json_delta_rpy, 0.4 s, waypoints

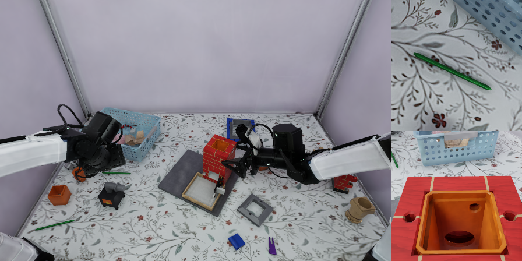R 340 -91 141, 45 82 -34, 88 -48 1, 92. L 309 308 129, 54 12 -83, 37 -92 10, 73. Camera -184 17 678, 77 1 -64, 1 -100 -1

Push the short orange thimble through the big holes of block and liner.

{"right": {"position": {"x": 0.3, "y": 0.2, "z": 0.8}, "rotation": {"roll": 0.1, "pitch": -0.2, "yaw": 0.0}, "grip": 1.00}, "left": {"position": {"x": 18.0, "y": 113.1, "z": -18.4}, "rotation": {"roll": 1.5, "pitch": 10.8, "yaw": 20.6}, "grip": 0.79}}
